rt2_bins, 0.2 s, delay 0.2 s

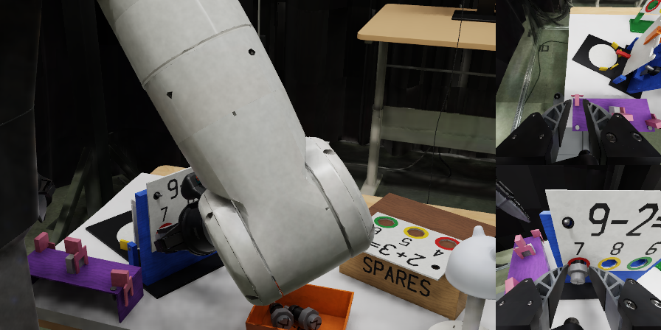R 327 -67 92, 40 77 -50, 88 -47 0, 34. L 264 150 125, 46 0 -89, 1 -100 0, 20. Camera -434 -465 611, 86 30 -42, 33 -94 0

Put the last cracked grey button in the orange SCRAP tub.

0 118 108 128 128 128 128 255 128 128 128 128 128 128 190
